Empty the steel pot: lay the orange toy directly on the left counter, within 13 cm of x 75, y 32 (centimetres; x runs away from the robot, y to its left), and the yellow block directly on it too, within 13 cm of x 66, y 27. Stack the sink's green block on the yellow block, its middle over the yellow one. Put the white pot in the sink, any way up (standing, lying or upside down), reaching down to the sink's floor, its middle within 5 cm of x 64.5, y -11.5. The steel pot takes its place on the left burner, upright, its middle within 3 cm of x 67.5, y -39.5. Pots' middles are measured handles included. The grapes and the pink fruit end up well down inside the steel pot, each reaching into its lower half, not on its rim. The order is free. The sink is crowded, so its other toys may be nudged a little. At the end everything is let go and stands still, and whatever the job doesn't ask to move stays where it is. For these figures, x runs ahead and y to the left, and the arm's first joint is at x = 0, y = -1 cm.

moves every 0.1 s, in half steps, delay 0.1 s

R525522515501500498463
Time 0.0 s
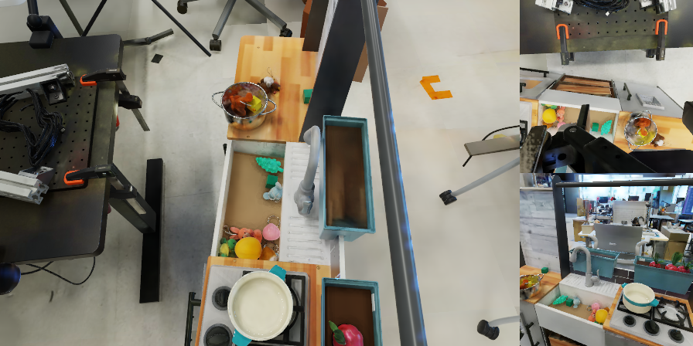C563 R416573362495600498492501600084e302487349

R553544528501500498463
R580584550501498496466
R596614569501498496476
R607636580503498497484
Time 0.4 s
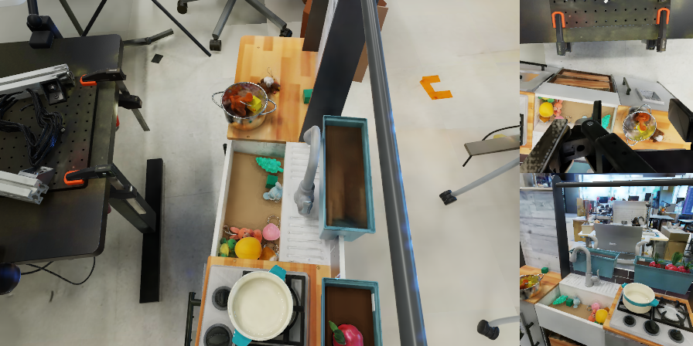C563 R424581366498600498490502600054e311485350

R611642583503500497494
R615642580505500497500
R622636578
R630632573505502497500
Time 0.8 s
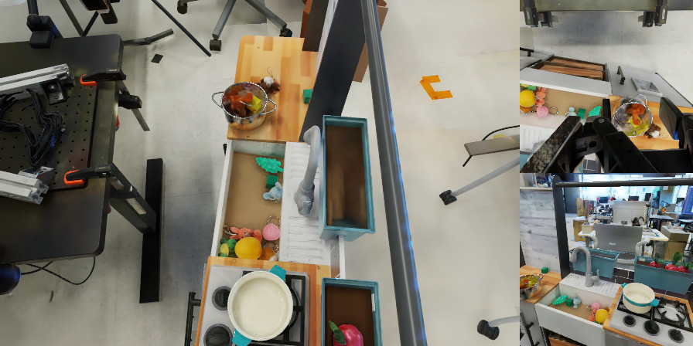C563 R438602377501600498489502599048e334484354

R636632573
R641634568503502497500
R644634565
R648636560501500496500
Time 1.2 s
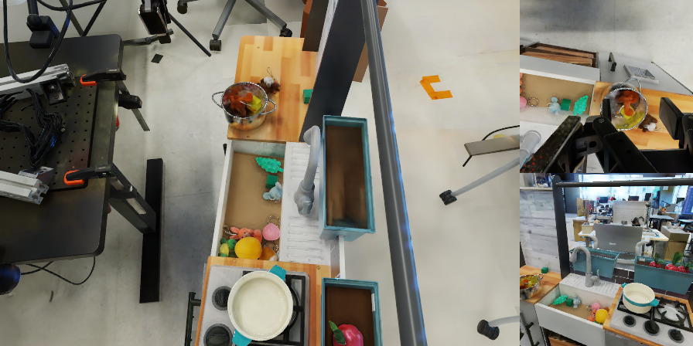C563 R455621387502600501489500599048e359490360

R649638556
R642648550499498496500
R633656543497498495500
R613668534
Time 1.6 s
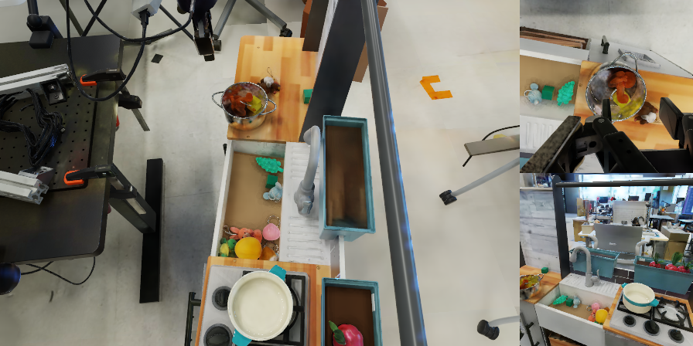C563 R473641395503600502488498599048e380505364

R594676527
R562656514
R536632503
R523582498
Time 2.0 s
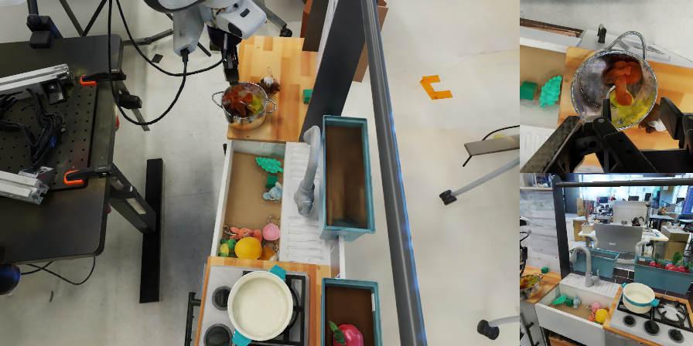C563 R480665398503600502488498599048e394520368

R519538497
R519508497
R517494498
R513496497
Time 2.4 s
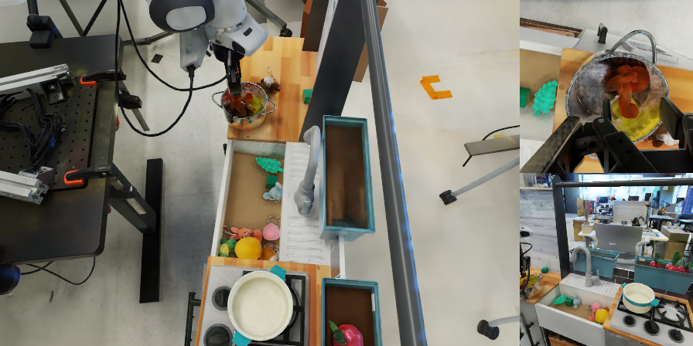C563 R482670398504600502488499599048e397526369

R507498496
R503502497
R501502498
hold
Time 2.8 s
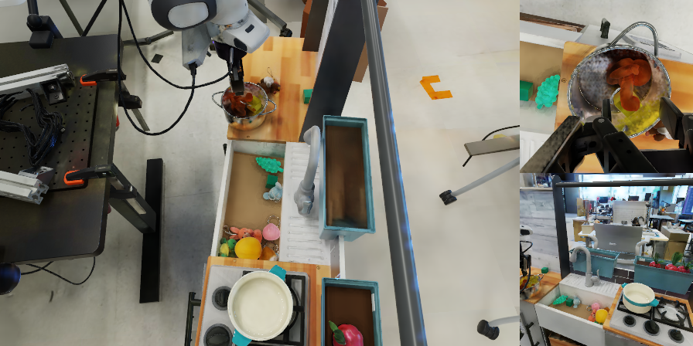C563 R483670397505600500488500599048e397526370

hold
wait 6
R511524505502502501500
R521550508502506501500
R519566507
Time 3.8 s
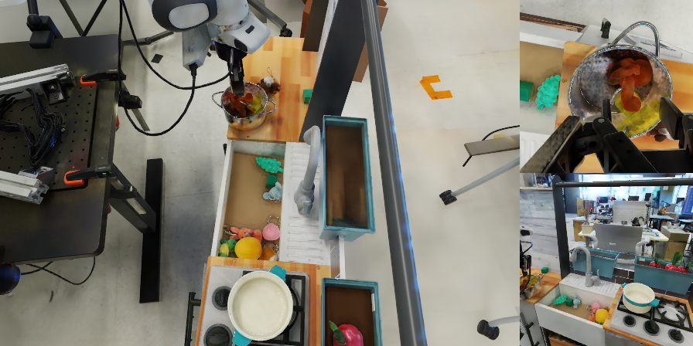C563 R484672398505600500489500599048e398529370

R513574505
R509568504
R507556504
R507542504
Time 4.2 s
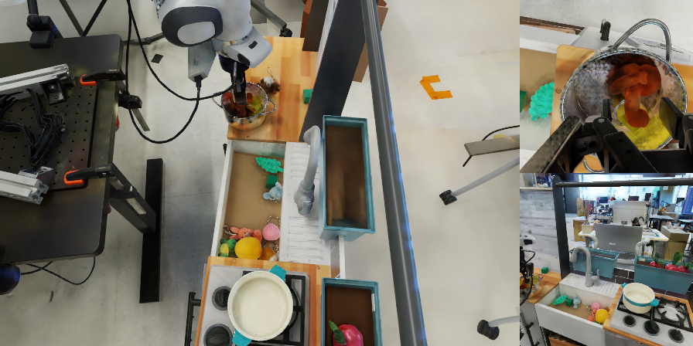C563 R484682398504600500490500599048e401535371

R505532503
R503520503
R500510500
hold
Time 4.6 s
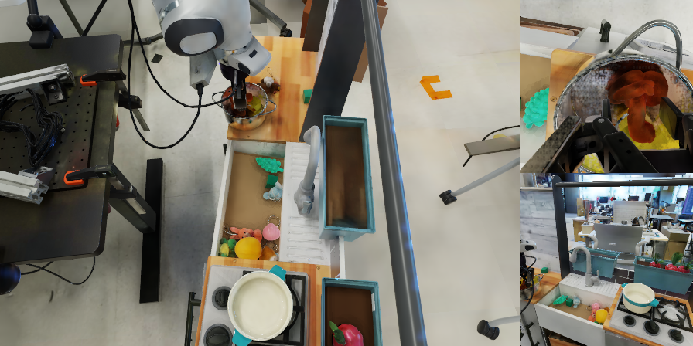C563 R484686398504600500490500599048e402539371

hold
hold
hold
hold
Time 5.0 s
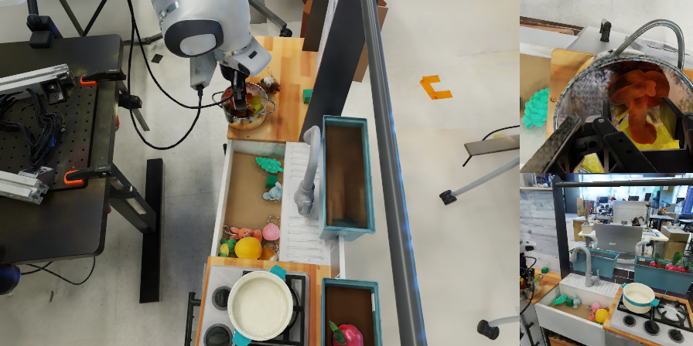C563 R484686398504600500490500600048e403539371

hold
R496500501500500500460
R496500501500500500460
R496500501500500500460
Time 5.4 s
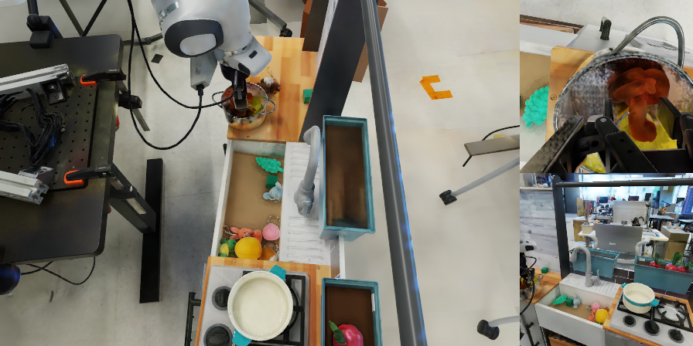C563 R484686398505600500490500600035e402539371

R496500501500500500465
R496500501500502500474
R496500499499502502482
R496500499501500502483
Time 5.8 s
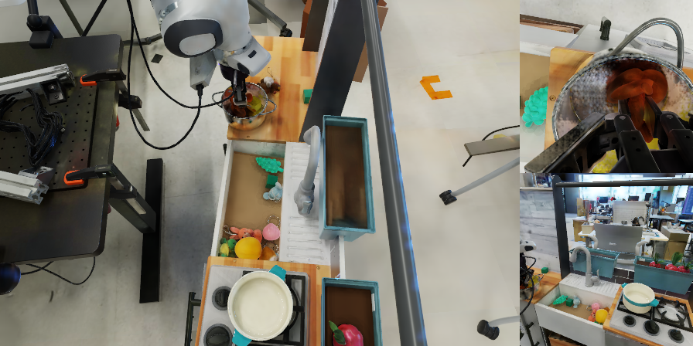C563 R484686398505600500490500600017e402539372

R496498499501500502484
R498498499501500502484
R491468494
R487438486
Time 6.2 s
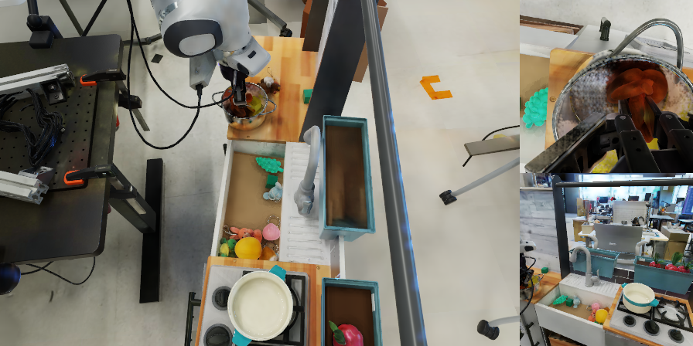C563 R484686398505600500491500600017e402538372

R491392485
R497352487
R502350515
R503364544499498504490
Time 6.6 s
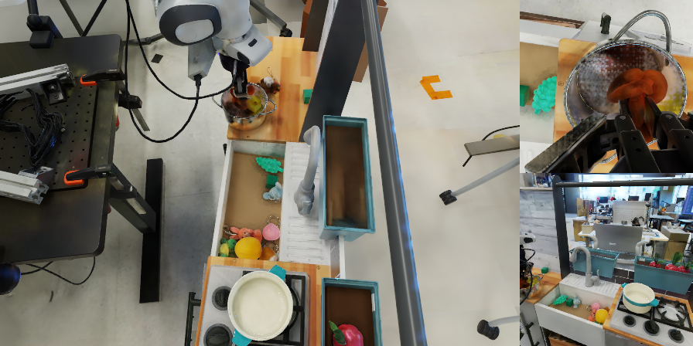C563 R487672397507600500492500600017e399531372

R507422601501500504490
R509476647499502504490
R518524676499504504490
R532552686499506504490
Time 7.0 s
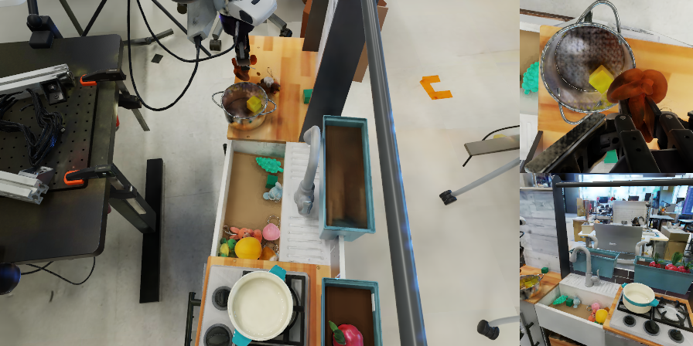C563 R487661415506600501492499600017e396528377

R547566666497506503490
R562572642498506501490
R567574609498506501490
R563576583498506499490
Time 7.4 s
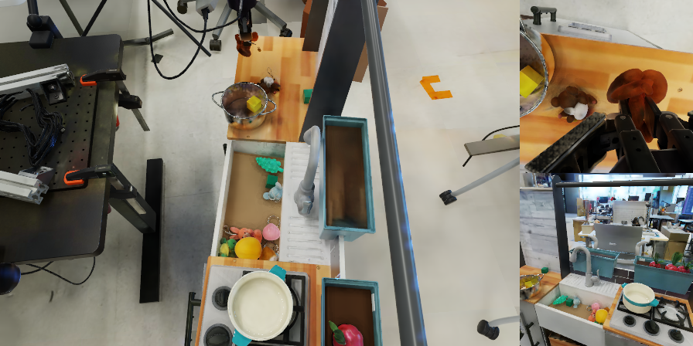C563 R490670439505600501493500600017e397542387

R554576554
R543576534
R532568519
R525560509
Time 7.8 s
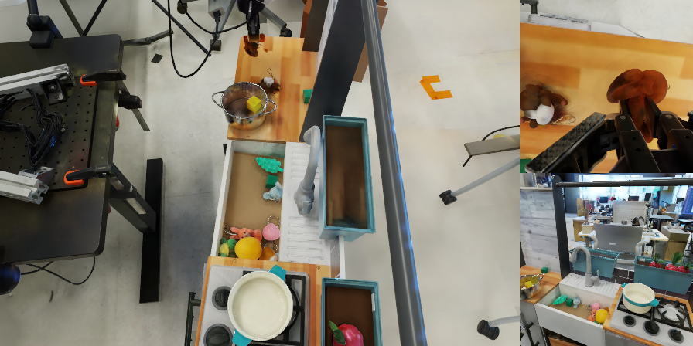C563 R494680446505600501494500600017e399559391

R518548503
R513540499
R507524496
R503512495
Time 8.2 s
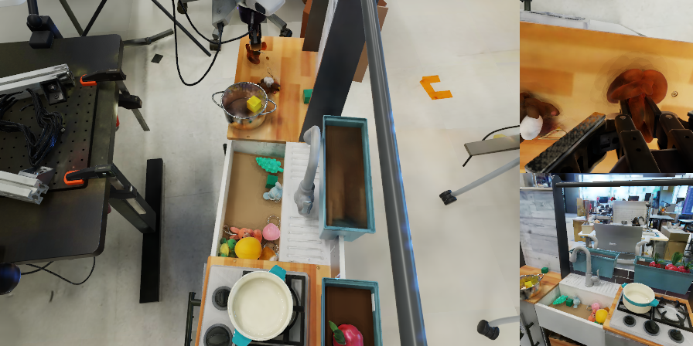C563 R494687447505600501494499600017e399567392

R504504493
R502502492
R504496493498504501534
R506492493498504501534
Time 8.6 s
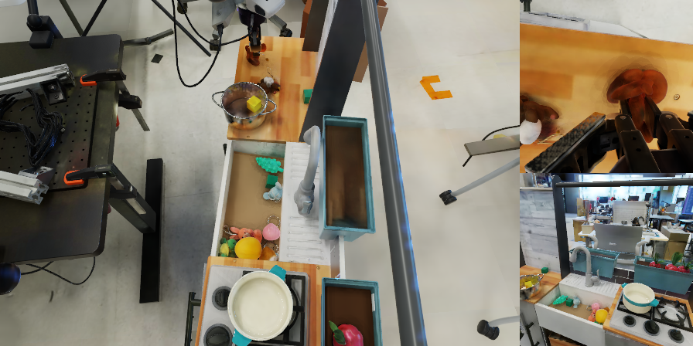C563 R494688447505600501494500600017e399567392

R506492493498502501533
R505492495498502501525
R505492495498502501516
R505492495498502501507
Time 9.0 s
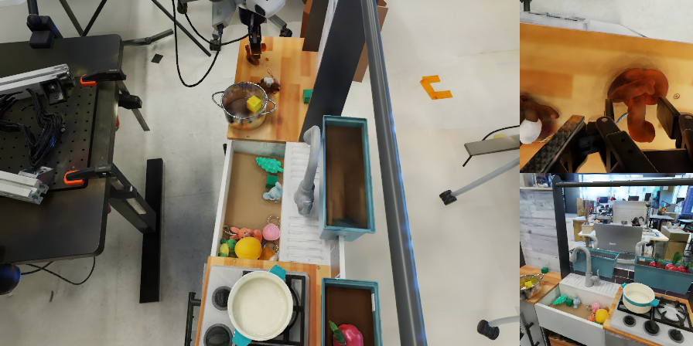C563 R494687447505600501495499600051e399567392

R506494493
R504494493
R504496493
R501498496
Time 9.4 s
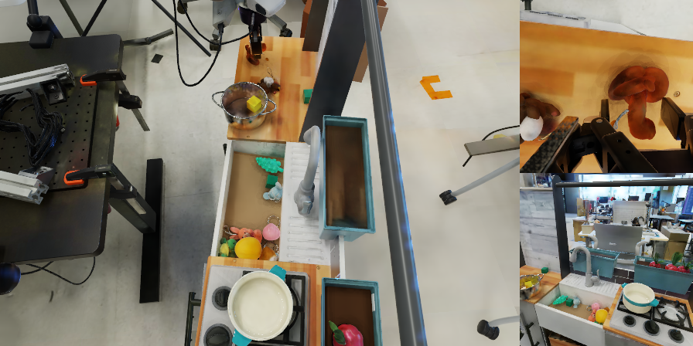C563 R495687446505600500495500600050e399567392

hold
hold
hold
hold
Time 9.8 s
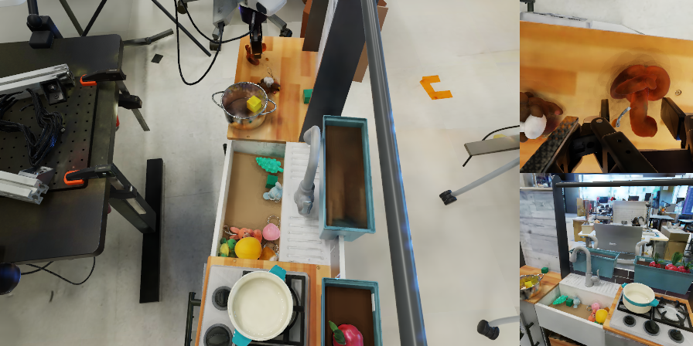C563 R495686446505600500496501600050e399565392

R491470496
R480438491
R473396470501494496490
R464362449502488492490
R457378404507466481493
R448408366510444471500
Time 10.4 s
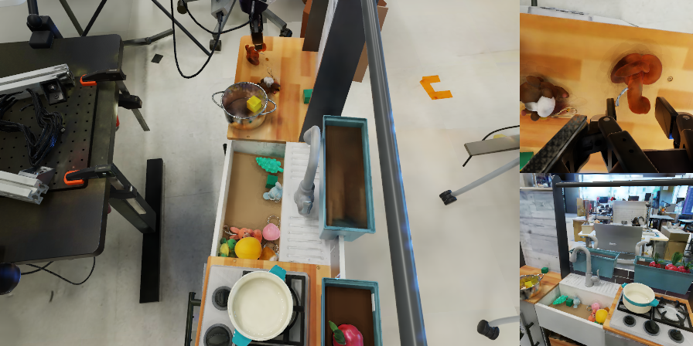C563 R498672444511599502492499600040e399552388

R429466322508432469500
R390528295503428474500
R364574295503420474500
R372572317507414467500
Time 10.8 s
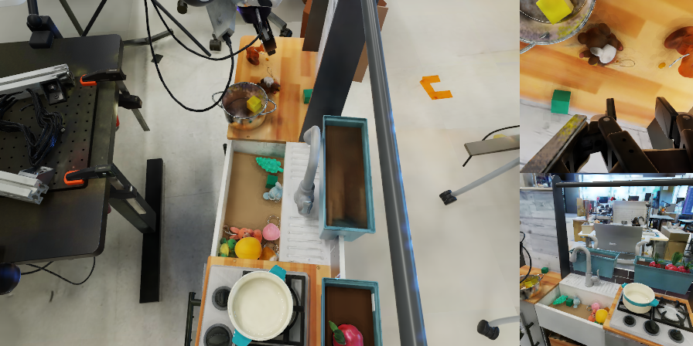C563 R499669416527596511462500593040e400536372

R403536365511424466500
R428506403513436468500
R454486461510456476500
R471476507508472484500
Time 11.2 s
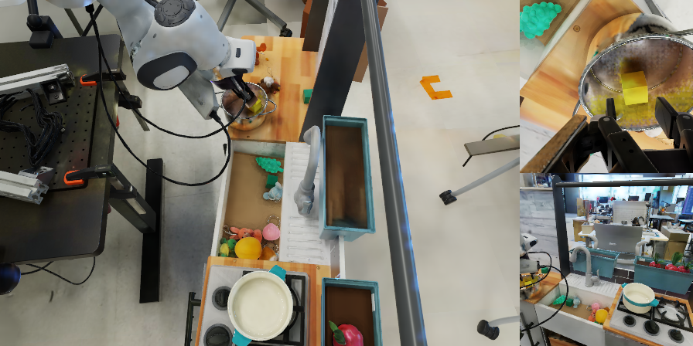C563 R488679391533591523437503578040e403536351

R482470539507482487500
R487468550507484489500
R487470542504486491500
R487474532504488491500
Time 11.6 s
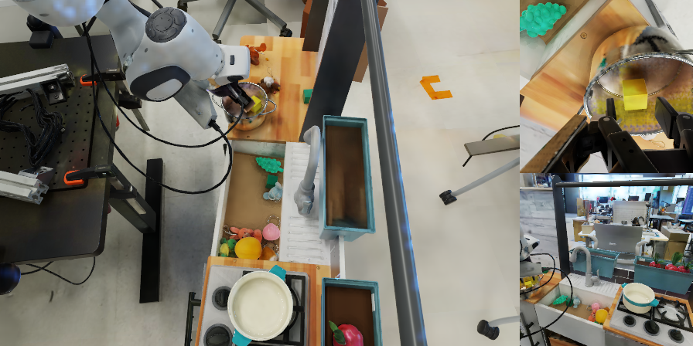C563 R487677393534590526434504575040e403536346

R489478520504492493500
R490482508501494496500
R494486498
R497488495
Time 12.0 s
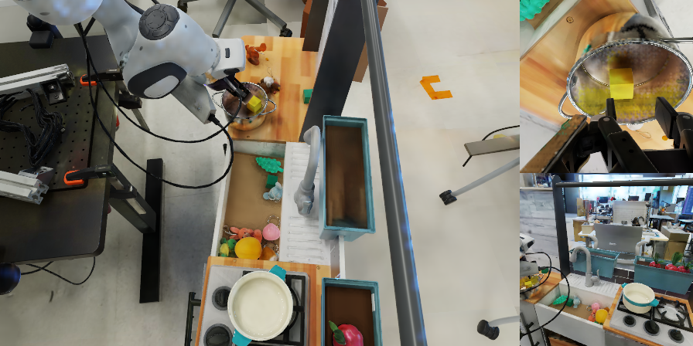C563 R485676396536589529431505572040e403535346

R500492494
R499498496
hold
R499504502
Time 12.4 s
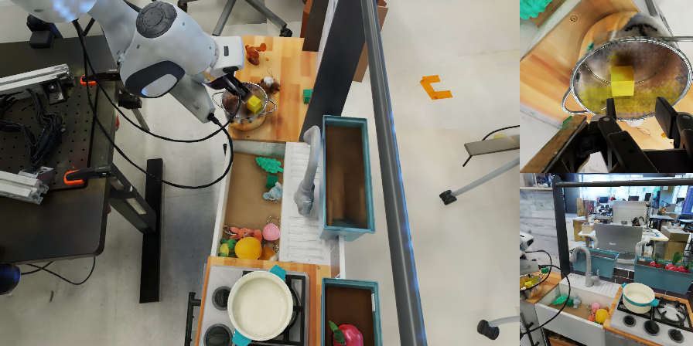C563 R485674395536589529431505572040e403534345

R499504502
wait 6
R517522507498502501500
R533542515496502501500
R541554519
R544564522
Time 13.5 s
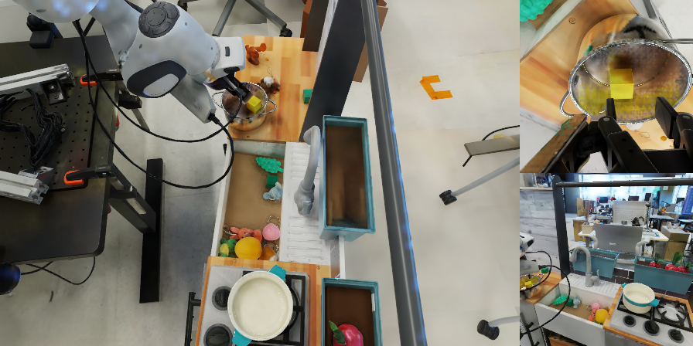C563 R486677396535589528430505571040e404536346

R539566518
R536564514498506499500
R534558511498506499500
R532550511498506499500
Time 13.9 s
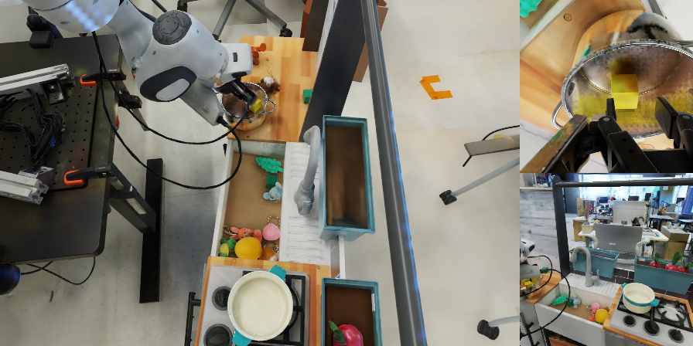C563 R489684399535590527430506571040e406543349

R530544510499506498500
R527540509501506498500
R523536508501506498500
R521534506500506500500
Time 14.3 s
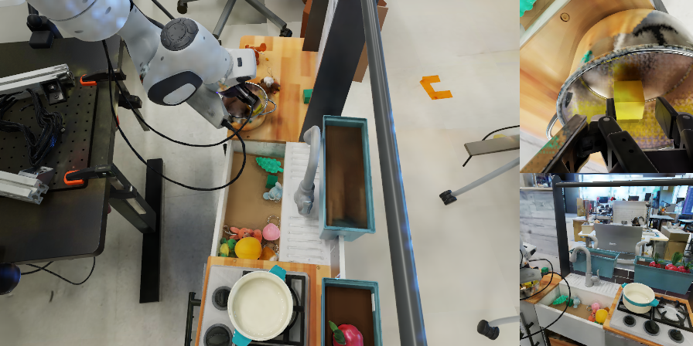C563 R491688400535590527430506571040e407548350

R517526505500506500500
R512520503
R512516503
R510514503
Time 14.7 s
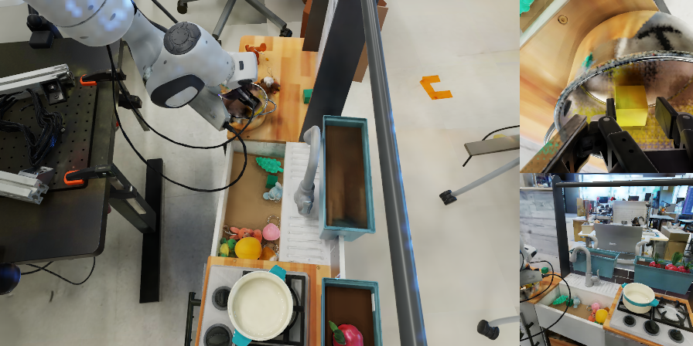C563 R491690400535590527430506571040e407550351

R512512503
R512512503
R512512503
R512512503
R510512503
R508510502
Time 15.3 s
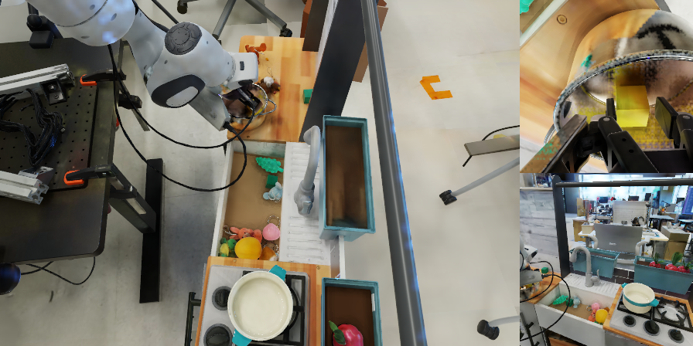C563 R492691400535590527431506572040e408550351

R504506499499502498460
R503502497499502498460
R501498496501500498463
R501498498501500498470
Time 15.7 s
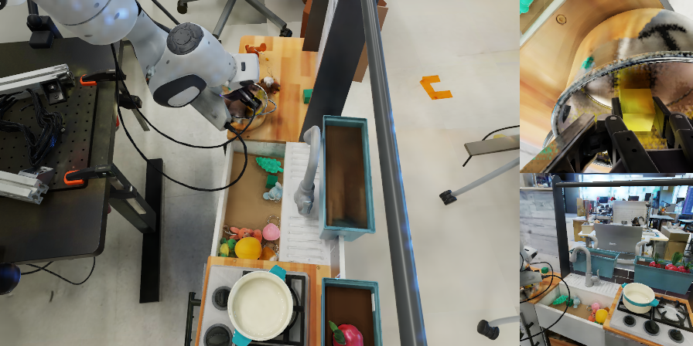C563 R493692401535590525431507572030e408551353

R499498498502500499470
R499498498502500499470
hold
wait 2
R498498501
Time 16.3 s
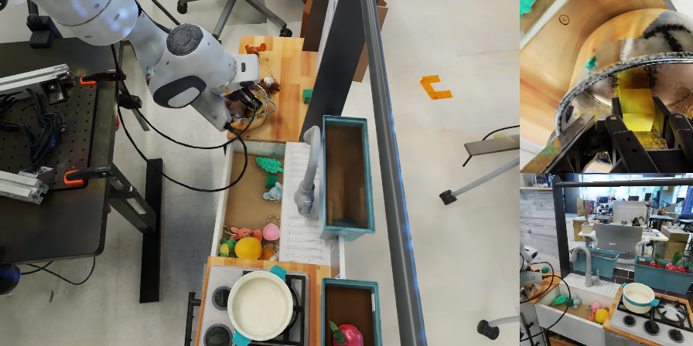C563 R493692400536590526432507573030e408552353

R495498503
R495498505
R495498505
R495498503
R498498501
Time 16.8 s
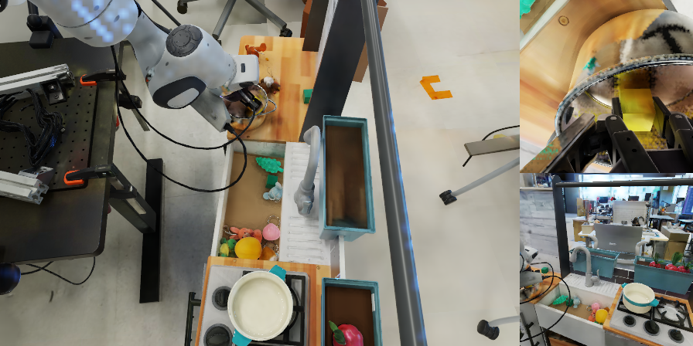C563 R493692400536590526432506573030e408552352

hold
hold
hold
hold
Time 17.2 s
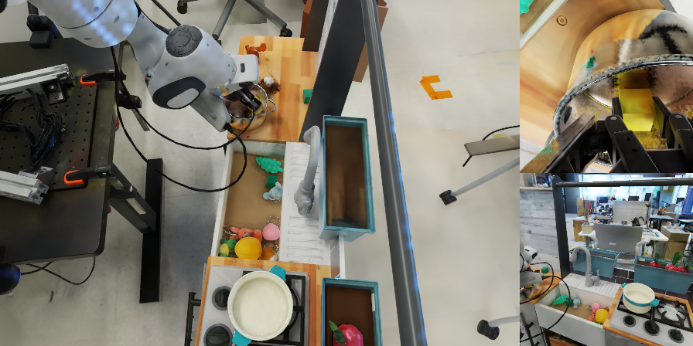C563 R492692400536589526432506573030e408551352

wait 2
R484468492
R470438482
R460394479
R456358478
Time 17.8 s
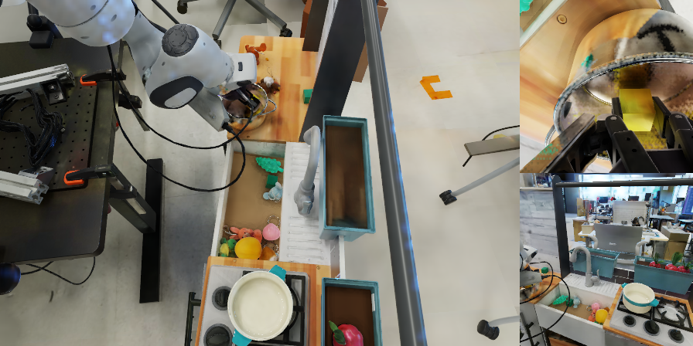C563 R491688400537589528431506573030e406546352

R459362508497516505490
R459378537498532508490
R464432590501554511490
R474466584500550508490
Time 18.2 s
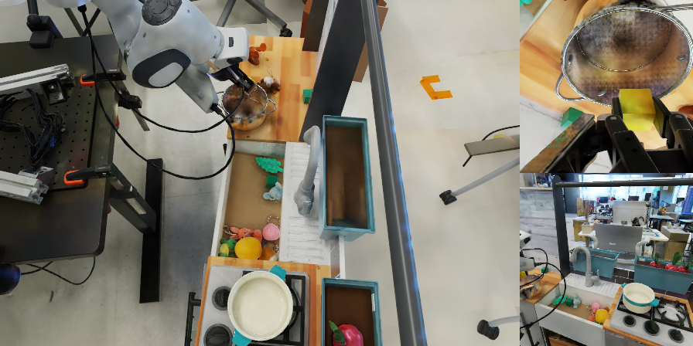C563 R488671403539589525439504579030e402533358

R486494616502560507490
R498500580501548502490
R511522577502556501490
R520544580504562501490
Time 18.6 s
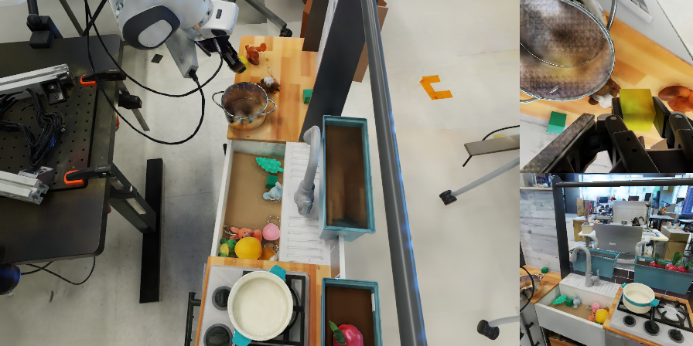C563 R483671419540590516460502592030e396531381

R526568573504550501490
R526584573502532501490
R528588551500518500490
R532584527500512500490
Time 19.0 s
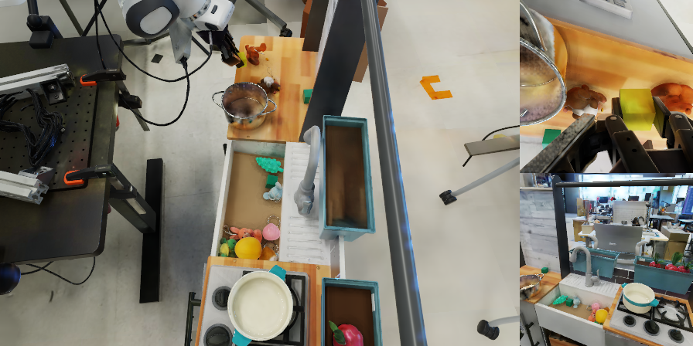C563 R483681429542590510477500597030e392539395

R534572513500508500490
R530560510500508500490
R526548511500508500490
R522540512502506501490
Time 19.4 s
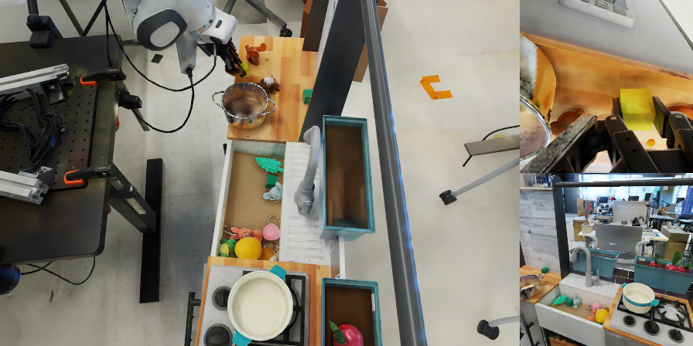C563 R484691429542590509478501597030e393549398

R516526510502506501490
R512514509502506501490
R507508506502506501490
R505508505502506501490
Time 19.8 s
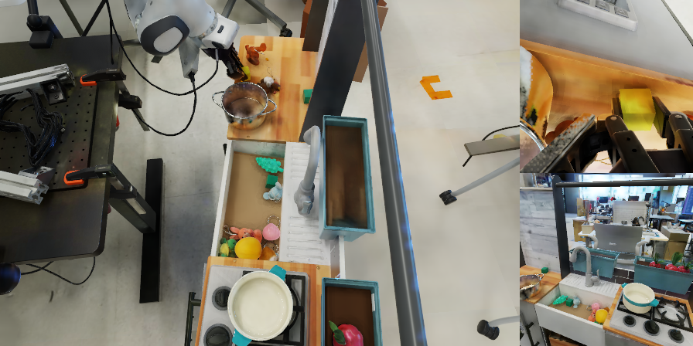C563 R485693429543590509477501597030e393552398

R507504506502506501521
R508498508502506501521
R508498508502506501521
R508498508502506501513
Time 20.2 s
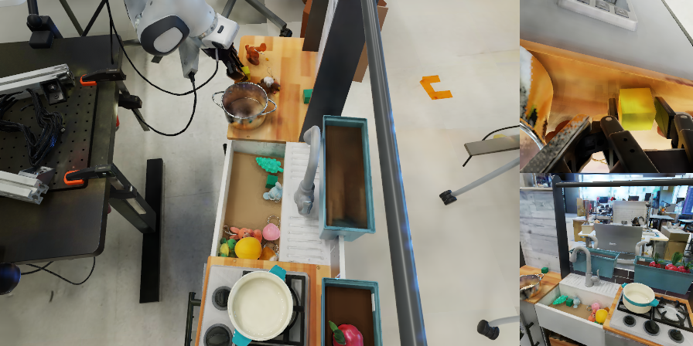C563 R485693429542590509477501597045e393552398

R508498508502506501505
R508498508502506501500
R506500508502506501500
R504502507
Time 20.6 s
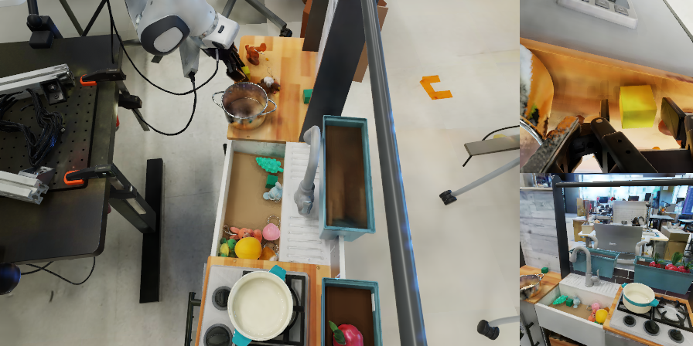C563 R486692429543590509479500598050e393552398

R500504506
R499506504
R500504500
hold
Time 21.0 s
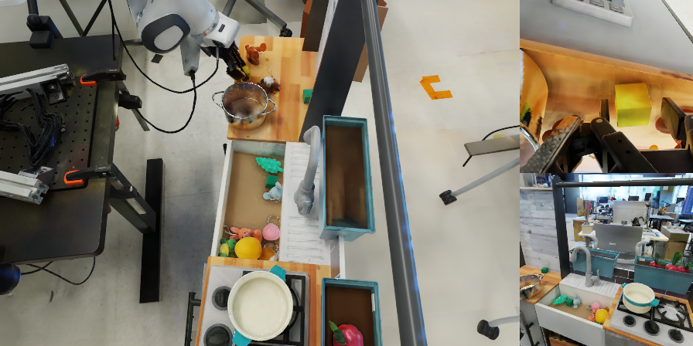C563 R486693431543590509480500598050e393552399

R501500496
hold
hold
hold
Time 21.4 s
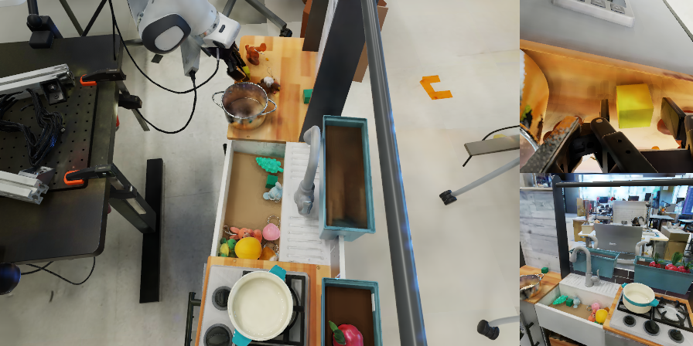C563 R486693430543590508481500598050e393552399

hold
R479474494
R458448487
R440408478
R427370470
R426352435509510506494
